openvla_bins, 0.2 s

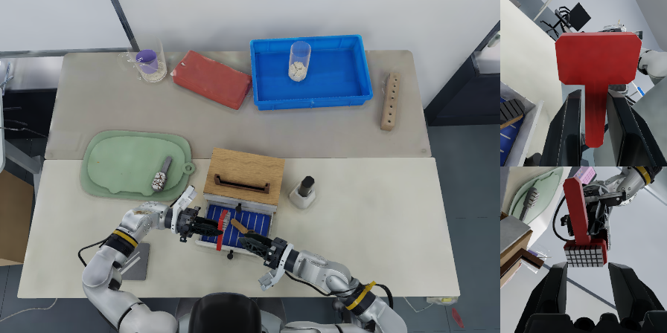R -10 166 896, -89 -36 28, -34 11 -94, 31. L -72 148 918, 98 19 -11, -17 36 -92, 16. Camera 1085, -1 -35 -94

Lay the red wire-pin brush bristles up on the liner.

128 128 128 128 128 128 99 130 125 127 110 140 115 0
